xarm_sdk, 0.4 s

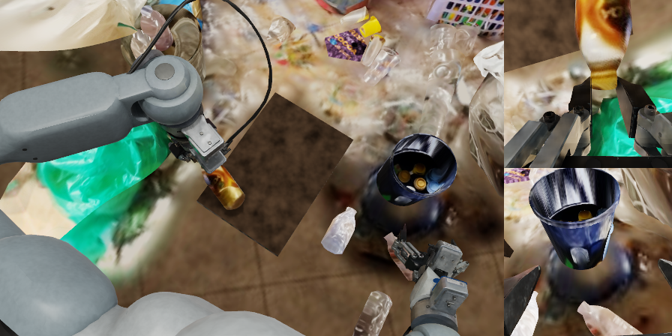R 422 -206 226, 79 13 -59, 17 -98 1, 101. L 319 282 305, 2 -5 -100, -93 36 -4, 21. Camera 113 52 1189, 25 14 -96, 48 -88 0
right.set_servo_cartesian([421.9, -205.8, 226.0, 178.9, -53.7, 10.8])
right.set_gripper_position(850)
left.set_servo_cartesian([319.0, 282.1, 305.0, -178.0, -2.2, -110.9])
left.set_gripper_position(172)

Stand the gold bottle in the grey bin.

right.set_servo_cartesian([422.3, -205.8, 226.4, 178.5, -53.7, 11.3])
left.set_servo_cartesian([353.2, 318.9, 321.3, -177.8, 6.4, -111.7])
left.set_gripper_position(0)
